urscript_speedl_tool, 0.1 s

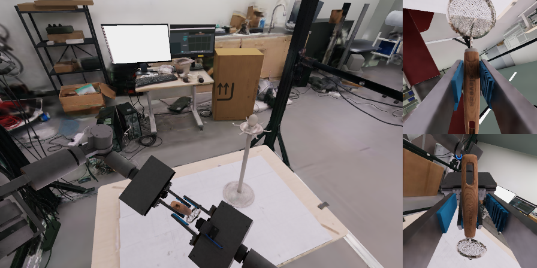R -44 459 281, -79 -1 62, 55 -44 70, 43. L -45 497 302, 84 36 -41, 54 -44 72, 22. Base. Camera 773, 1 61 80, 100 -1 0

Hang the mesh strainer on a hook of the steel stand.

speedl(in_tool([0.002, -0.002, 0.014, 0.00, 0.00, 0.00]), a=5) # right
rq_move(110) # right
speedl(in_tool([0.000, 0.000, 0.000, 0.00, 0.00, 0.00]), a=5) # left
rq_move(255) # left
set_base([0.000, 0.000, 0.00])
